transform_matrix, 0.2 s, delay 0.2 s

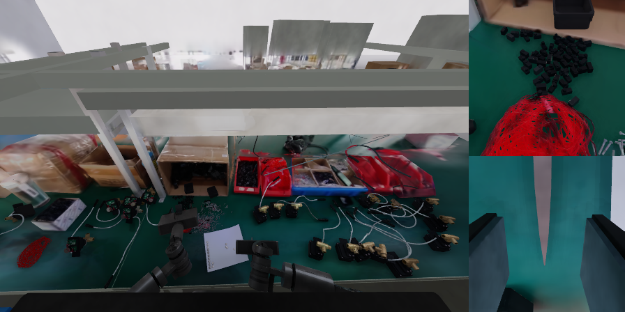R 374 -86 43, 42 -1 -91, 2 100 0, 32. L 522 255 94, 84 23 -50, 27 -96 0, 82. Base. Camera 71 -2 787, 78 0 -62, 0 -100 0
right matrix: -0.909 0.020 0.416 0.374 0.020 1.000 -0.006 -0.086 -0.416 0.003 -0.909 0.043; gripper: 0.032
left matrix: 0.479 0.265 0.837 0.522 0.131 -0.964 0.230 0.255 0.868 0.000 -0.496 0.094; gripper: 0.082
base: 0.000 0.000 0.000

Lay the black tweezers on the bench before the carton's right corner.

right matrix: -0.908 0.021 0.417 0.375 0.019 1.000 -0.008 -0.087 -0.418 0.001 -0.909 0.041; gripper: 0.031
left matrix: 0.479 0.265 0.837 0.522 0.131 -0.964 0.231 0.255 0.868 0.000 -0.496 0.094
